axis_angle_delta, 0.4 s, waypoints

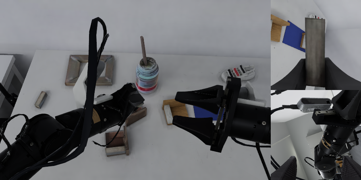R 201 -31 404, 23 97 -11, -36 -2 -93, 46. L 278 54 293, 63 -60 -50, 23 -47 85, 16. Camera -5 38 762, 56 3 -83, 6 -100 0

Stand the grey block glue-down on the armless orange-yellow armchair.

right position: 0.0 0.0 0.1; rotation: 0.81 0.59 0.05 0.4; gripper: 4.6
left position: -8.1 -2.6 10.4; rotation: -0.97 0.19 -0.12 30.1; gripper: 0.0
